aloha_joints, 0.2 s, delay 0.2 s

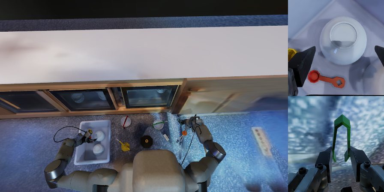R joints -32 47 -22 45 -131 26 27, 532 -389 46, 40 30 -87, -30 94 19, 25. L joints 42 -22 36 -52 -48 -13 40, 393 520 104, 42 -39 -82, -69 -72 0, 83. Camera 37 43 1508, 50 -3 -87, -5 -100 1
[0.734, -0.376, 0.623, -0.916, -0.846, -0.225, 0.705, 0.82, -0.559, 0.825, -0.389, 0.784, -2.292, 0.449, 0.479, 0.25]

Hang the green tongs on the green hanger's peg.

[0.734, -0.376, 0.623, -0.916, -0.846, -0.225, 0.705, 0.83, -0.586, 0.888, -0.211, 0.842, -2.032, 0.787, 0.207, 0.00]
